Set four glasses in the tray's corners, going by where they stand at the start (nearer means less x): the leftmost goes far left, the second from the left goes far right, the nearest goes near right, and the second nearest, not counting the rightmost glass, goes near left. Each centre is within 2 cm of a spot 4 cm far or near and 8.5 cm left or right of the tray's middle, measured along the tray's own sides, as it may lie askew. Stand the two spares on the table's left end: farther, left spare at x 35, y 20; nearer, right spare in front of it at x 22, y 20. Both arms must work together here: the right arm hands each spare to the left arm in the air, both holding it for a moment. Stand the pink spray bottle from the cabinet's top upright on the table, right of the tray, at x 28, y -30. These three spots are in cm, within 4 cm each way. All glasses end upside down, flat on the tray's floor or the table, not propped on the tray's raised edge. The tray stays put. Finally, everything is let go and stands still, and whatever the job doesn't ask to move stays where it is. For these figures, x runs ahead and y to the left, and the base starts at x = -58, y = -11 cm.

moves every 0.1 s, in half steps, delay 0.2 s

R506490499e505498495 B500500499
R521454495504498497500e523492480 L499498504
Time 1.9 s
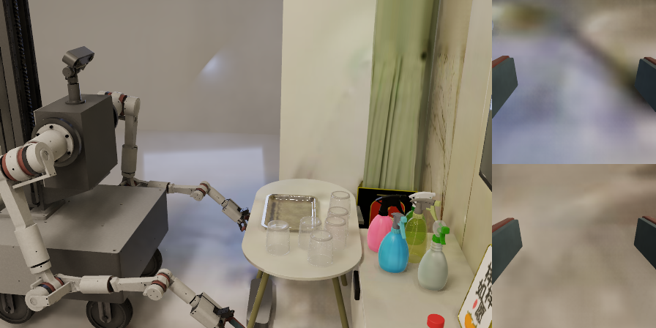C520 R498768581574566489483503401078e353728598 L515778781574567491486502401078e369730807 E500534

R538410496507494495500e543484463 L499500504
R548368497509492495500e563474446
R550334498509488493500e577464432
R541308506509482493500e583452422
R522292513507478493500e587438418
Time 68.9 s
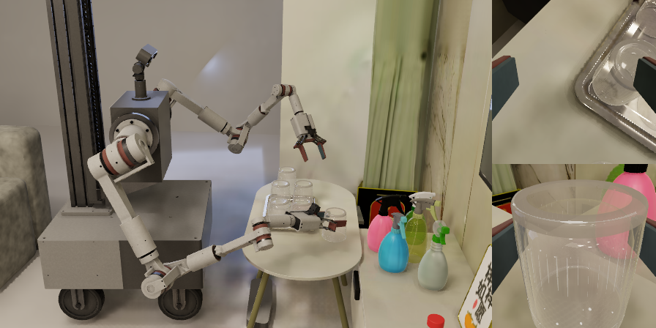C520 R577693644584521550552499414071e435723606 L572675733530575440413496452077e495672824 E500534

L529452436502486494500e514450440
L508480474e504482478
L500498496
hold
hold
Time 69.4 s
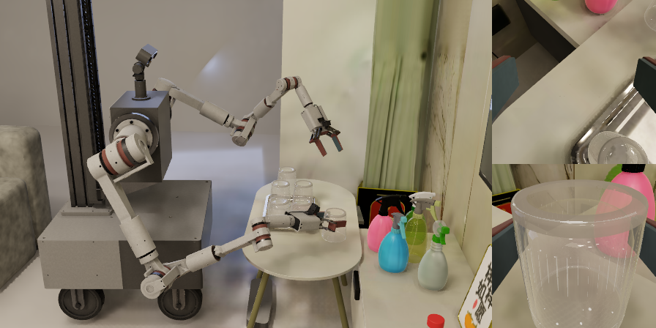C520 R576693644584521550551499414071e436723607 L582661712541574447421500439077e502657804 E500534

hold
R513494544504494500490e522496516
R540474654508480502490e571482555
R549444775506466502490e619460597
R533416836502460498490e634438616
R511444698500476498490e577458569
R494452660494478496490e561458555
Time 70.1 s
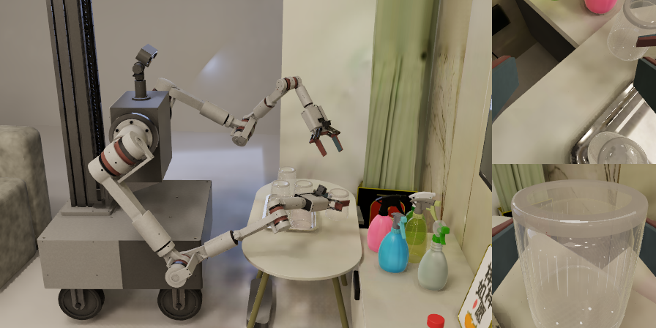C520 R584686683574520564565503424071e450718618 L582661712541574447420500439077e502657804 E500534

R491458654492480496490e556456554
R489470584498490498490e528478530
R500494514
hold
hold
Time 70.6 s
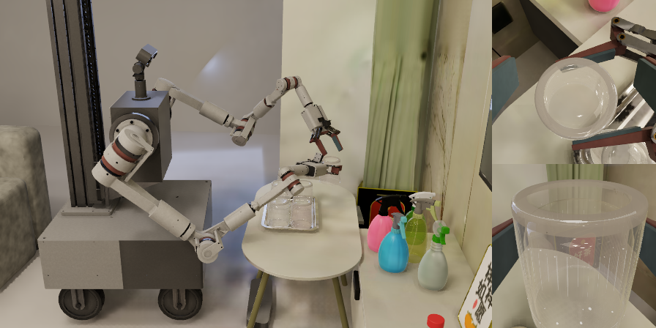C520 R583675721563520575577500436071e466709633 L582662714541574447421500439077e502657805 E500534

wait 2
L500510502
L498518504
L498524504
L500526502
L500526502
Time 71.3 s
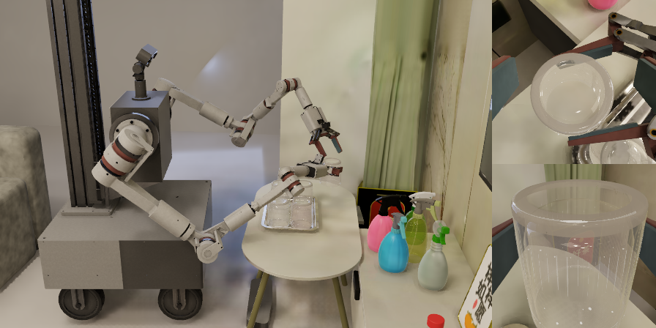C520 R583676721563521575576500436071e466709633 L582664714541574447421500439077e501659805 E500534

L500524500
L500524500
L500522500
L500514500
L498508500
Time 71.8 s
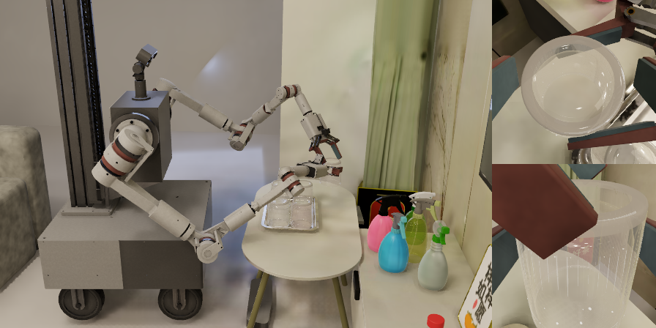C520 R583676721563521575576500436071e466709633 L582670714541574447421500438077e500663806 E500534

L500506500
L500504500500502500460
L500502500500502500460
L500500502500500500460
L500500500500500500460
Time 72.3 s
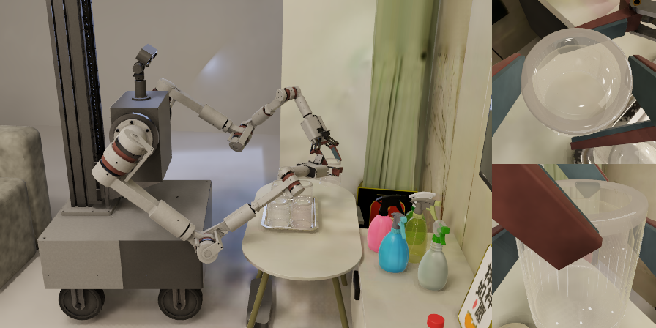C520 R583676720563521575576500435071e466709633 L582672714541574447421500439068e499664806 E500534

L500500500500500500460
hold
hold
R500500500500500500514
R500500500500500500508
R500500500500500500507
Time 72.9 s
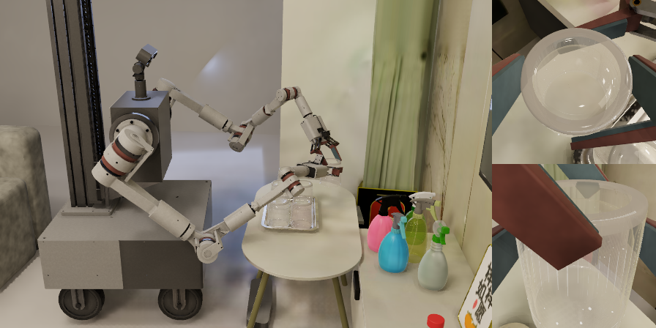C520 R583676720563521575576500435071e466709633 L582672714541574447421500439068e499664806 E500534

hold
hold
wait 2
R496502494 L504500504
R492500490 L508498508
R490498490 L508498510
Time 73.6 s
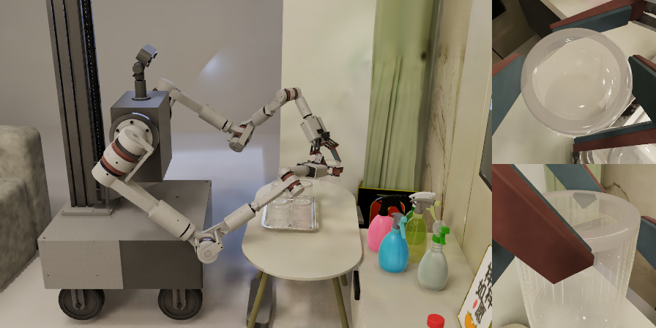C520 R583675720563521575576500435077e466709633 L582673714540575447421500439068e499665807 E500534

R492500490 L508498510
R494500492 L508498508
R494500492 L506498506
R494500492 L506498506
R494500494 L506498506
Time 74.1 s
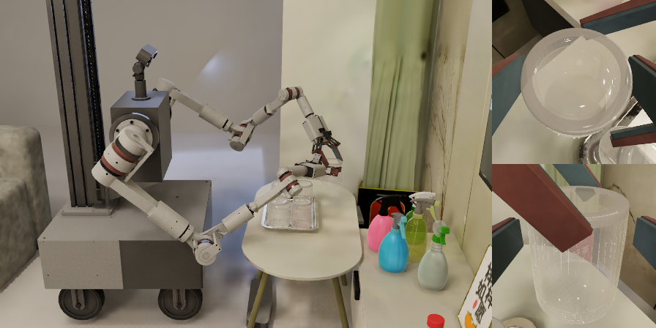C520 R581674718563520575576500436077e465710631 L584673716540575447421500439068e500664807 E500534

R494500494 L504498506
R496500494 L504498506
R496500494 L506498506
R494500494 L504500506
R496500496 L502500504
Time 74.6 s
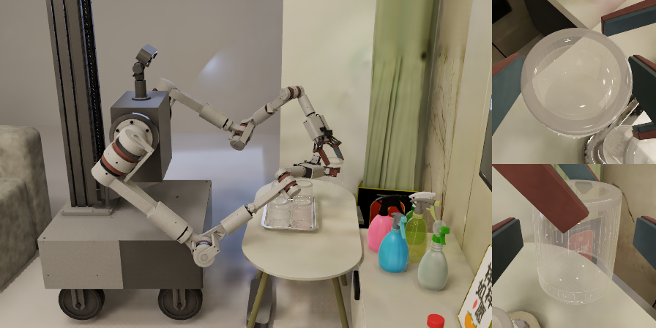C520 R580674716563520575576500435077e464711630 L585672718540575447421500439068e500663808 E500534

R498494498 L502492502
R498488496 L500486500
R498492498 L500490500
Le500502490
Le498502490
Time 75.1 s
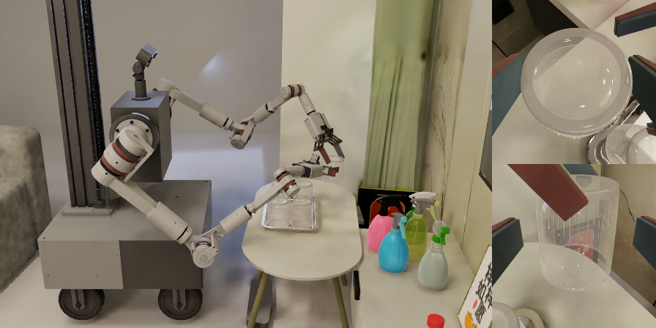C520 R579673715563520575577500436077e464711629 L586671719541575447421500439068e500662808 E500534

hold
hold
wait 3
L498512520e494516510
L493544574498498502490e478558540
L483576632498494502490e457600570
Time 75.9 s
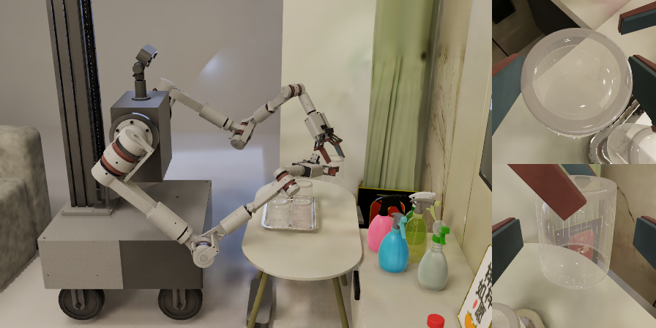C520 R579673715563520575577500436077e464711629 L586671720541575447421500439068e499665809 E500534

L474594668500490500490e437616585
L466586660502492500490e433602579
L473560608502494500490e451564553
L491524544e478524522
L498504506
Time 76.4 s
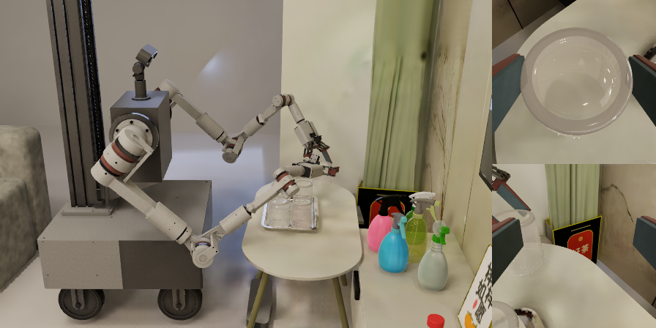C520 R579673715563520575576500435077e463711629 L580689754543575450424500435068e488686824 E500534

L500500500
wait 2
L500512500
L500524500
L498526502
L498524502
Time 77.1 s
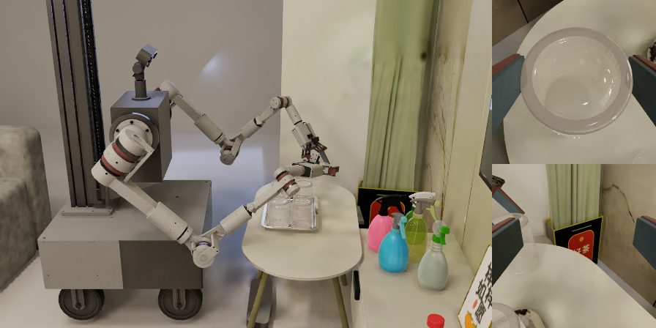C520 R579673715563520575577500436077e464711629 L579692758544575450425500434068e485689827 E500534

L500516500
L500510500
L500506500
L500504500500500502514
L500502500500500500511
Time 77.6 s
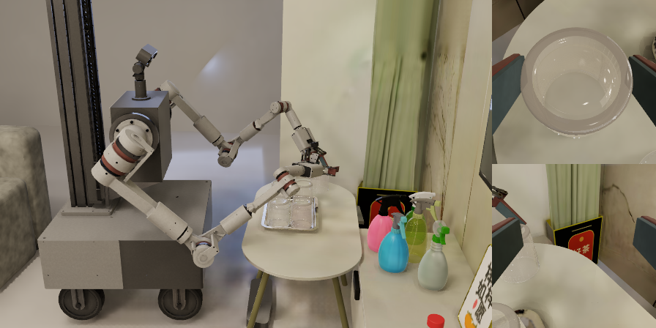C520 R579673715563520575577500436077e464711629 L579696757544574450425500434068e483692827 E500534

L500500502500500500510
hold
hold
hold
hold
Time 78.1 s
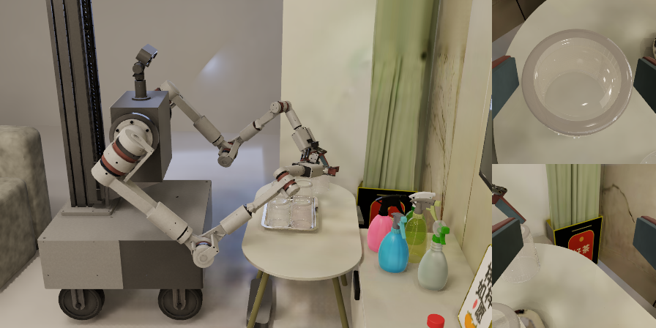C520 R579673715563520575577500436077e464711629 L579696757544574449425500434077e483691827 E500534

L500490500
L500476500
L500472500
L502472500
L502472500
L500470500
L500480500
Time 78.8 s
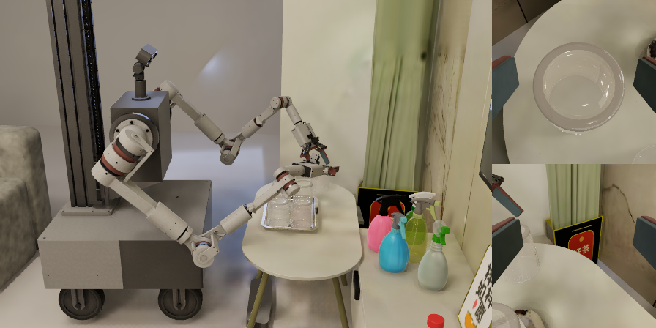C520 R579673715563520575577500436077e464711629 L579691758544575450424500435077e485689827 E500534

L502492500
L500500500
hold
hold
L490480512e502498498
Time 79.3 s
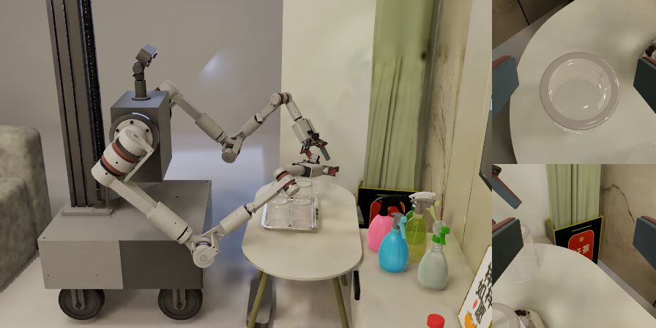C520 R579673715563520575577500436077e464711629 L579687758544575450424501435077e487686827 E500534

L466438538e508490496
L450410556e512484494
L460428548e510486494
L484468520e504494498
L498492502
hold
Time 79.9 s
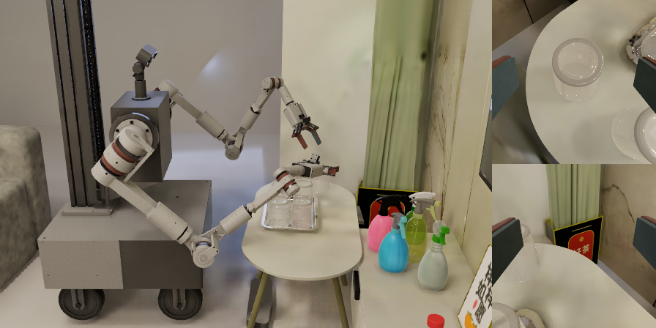C520 R579673715563520575576500436077e463711629 L570672768544575450425501434077e489684826 E500534

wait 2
R545516414502522500500e486512476
R620548215504568500500e451532426
R586542273502552502500e462524442
R558540230500558498500e452524432
R539522291500546496500e461518450
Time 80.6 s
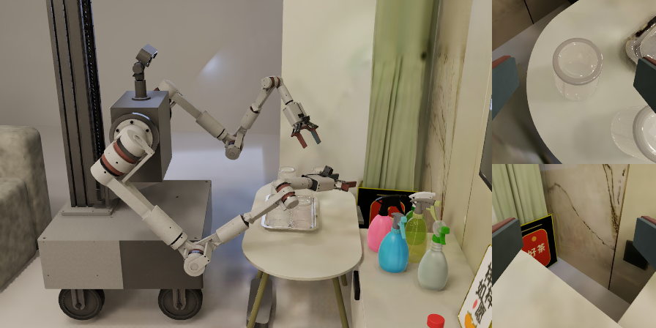C520 R593678683581519555556502417077e459714621 L570672768544575450424500435077e489683826 E500534

R515520338496530498500e470512460
R509506404498518496500e482506478
R502506470
hold
hold
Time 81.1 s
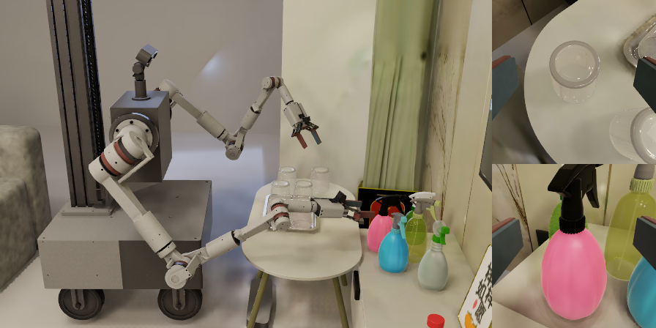C520 R600682639595517527527500404077e451717610 L570672767544575450424500435077e489683826 E500534

hold
R510502504500500500490
R522506510500500500490
R524506512500500500492
R524506512
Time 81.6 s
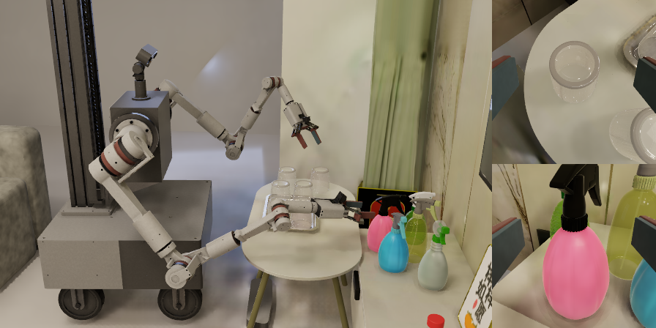C520 R601683639595517527528500404072e451717611 L570672767544575450424500435077e489683826 E500534

R524506512
R518504508
R518504506500500500484
R524506508500500500484
R526504510500500500489
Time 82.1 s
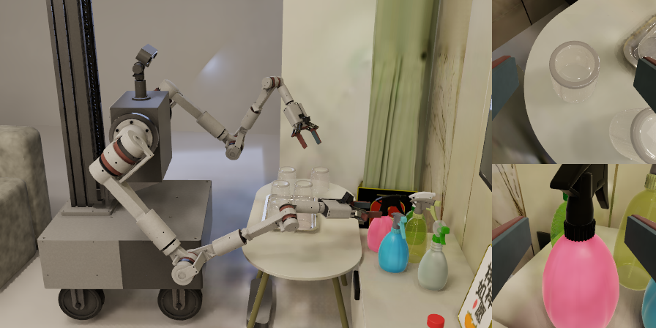C520 R607684642595517527528501404065e455715613 L570672767544575450424500435077e489683826 E500534

R526504508
R524504508
R516502506
R508500504
R504500500500500500460
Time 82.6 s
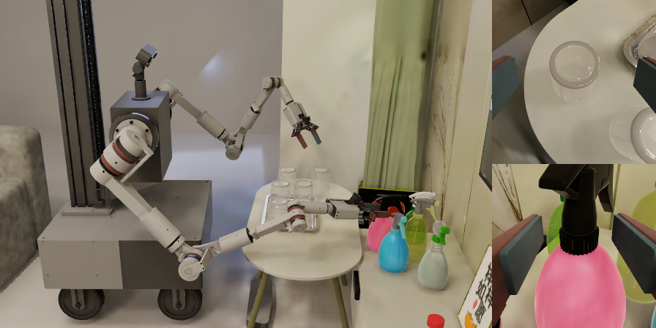C520 R614686644595517527527500404051e459713615 L570672767544575450424500435077e489683826 E500534

R500500500500500500460
R500500500500500500461
R500502500500500500472
R500500500500500500472
R500500500500500500472
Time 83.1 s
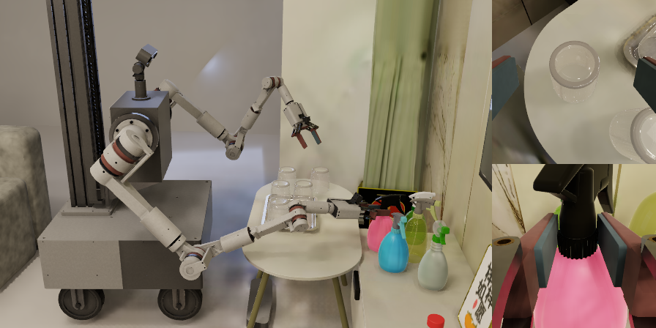C520 R615686644595517527527500404029e460712615 L570672767544575450424500435077e489683826 E500534

R500488500
R500478500
R500472500
R500470500
R500470500
R500470500
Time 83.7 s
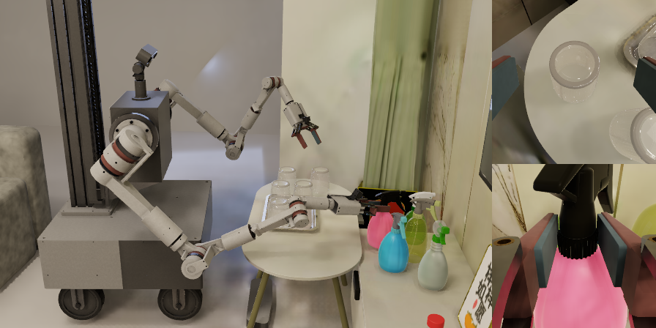C520 R615682645595517527528500404029e462711615 L570672767544575450424500435077e489683826 E500534

R500470500
R502472500
R502484498
R500496500
hold
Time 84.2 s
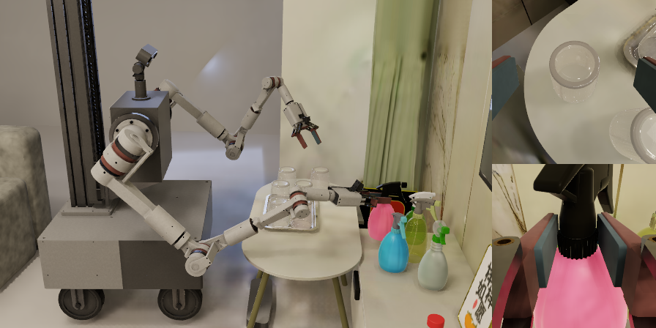C520 R615675645595517528528500404029e464709615 L570672767544575450424500435077e489683826 E500534

hold
R488502490e490506492
R454508467504498500490e464524470
R411516445508494500490e427542447
R371518435506492498490e393552427
R338514443502488498490e369550415
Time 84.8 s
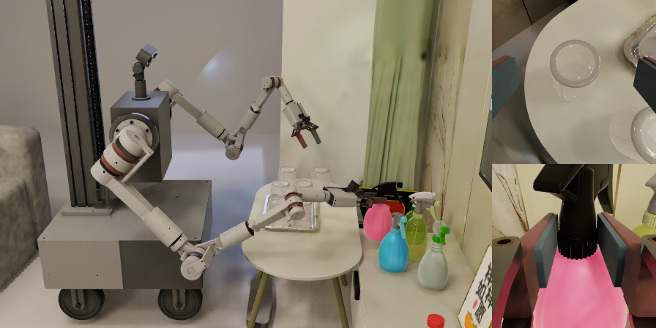C520 R608675642594516530530503405029e459712611 L570672768544575450424500435077e489683826 E500534

R318510467498482500490e359536411
R314504493494480500490e359520415
R326502515492478500490e371506425
R360504527492480502490e400496441
R414504521494488502490e442494464
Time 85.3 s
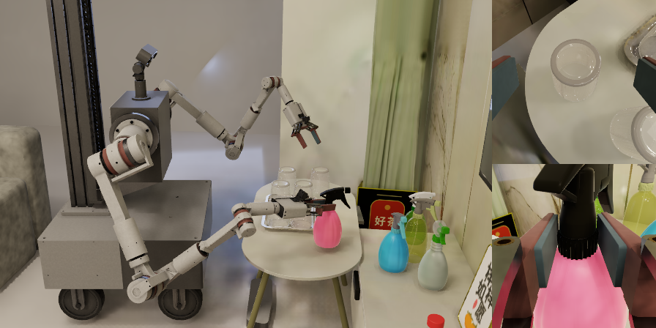C520 R562675634588515545545503411029e427721591 L570672768544575450424500435077e489683826 E500534

R468502506e476498488
R494502500
hold
hold
hold
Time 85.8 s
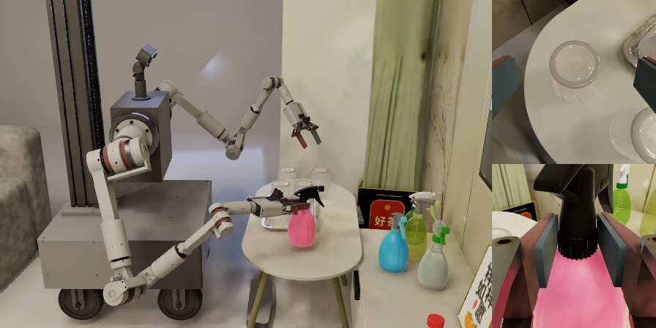C520 R547676637584517551551500414029e414721584 L570672767544575450424500435077e489683826 E500534

R500504500
R500508500
R500510500
R500510500
R500510500
R500510500
R500510502
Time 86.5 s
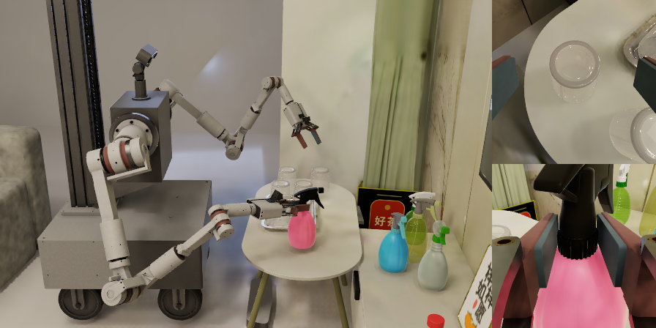C520 R546678637585517550551500414029e413721584 L570672767544575450424500435077e489683826 E500534

R500510502
R500510500
R500506500
R500504500
R500506500
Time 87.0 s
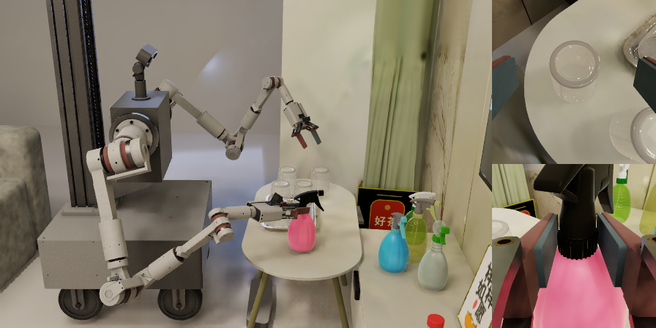C520 R547680637585517550551500414029e411721585 L570672767544575450424500435077e489683826 E500534

R500506500500500500540
R500502500500500500540
R500500500500500500537
R500500500500500500518
R500502500500500500505
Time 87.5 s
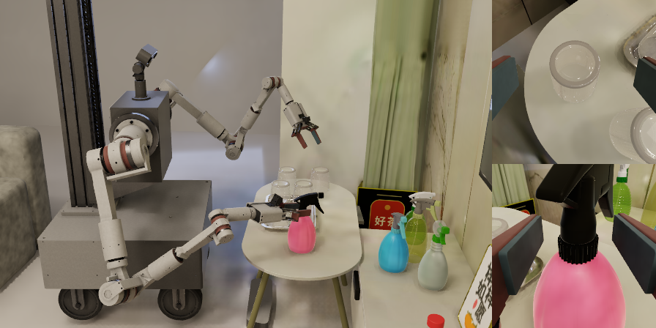C520 R547681637585517550551500414059e410722585 L570672767544575450424500435077e489683826 E500534

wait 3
R500496500
R500492500
R500494500
hold
hold
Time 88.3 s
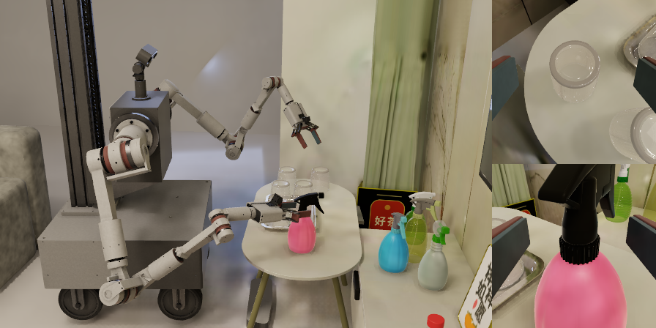C520 R546680637585517551551500414069e409721584 L570672767544575450424500435077e489683826 E500534

hold
R486498486e482494486
R451492455500502500500e437480455
R417484429e391456421
R401476433e375434409
R408472457e391428419
R440482480498498502500e432446447
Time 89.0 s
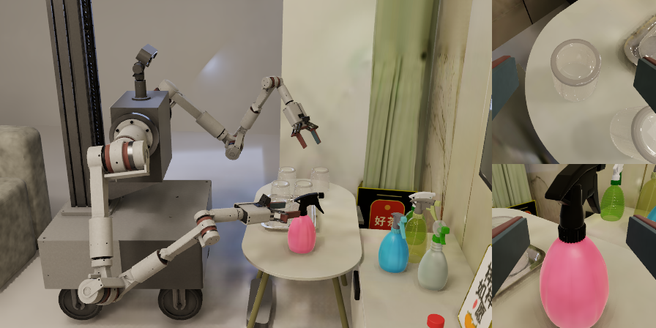C520 R534676628585516550551500414069e398716574 L570672768544575450424500435077e489683826 E500534

R476496494e474476478
R496502498
hold
hold
hold
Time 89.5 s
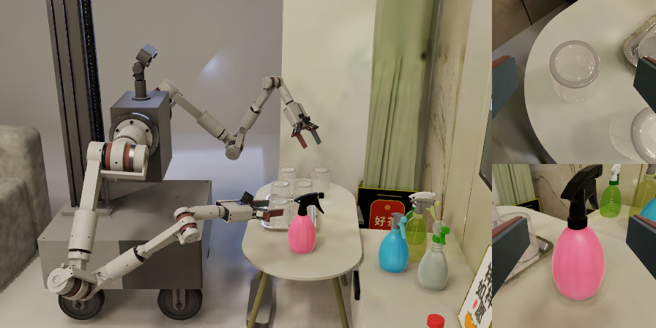C520 R523673623584517551551501414069e383706564 L570672767544575450424500435077e489683826 E500534

hold
hold
hold
hold
hold
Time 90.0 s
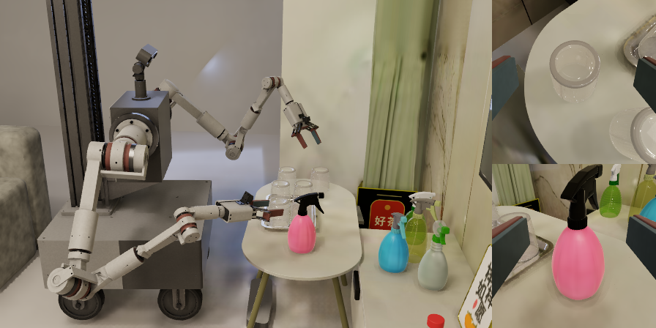C520 R523673623584517551551501414069e383706564 L570672767544575450424500435077e489683826 E500534

hold
hold
hold
hold
hold
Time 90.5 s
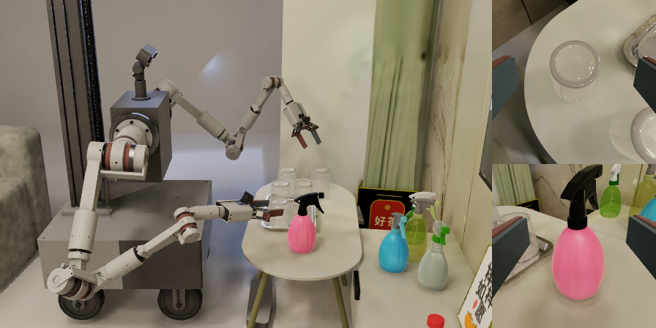C520 R523673623584517551551500414069e383706564 L570672767544575450424500435077e489683826 E500534

done
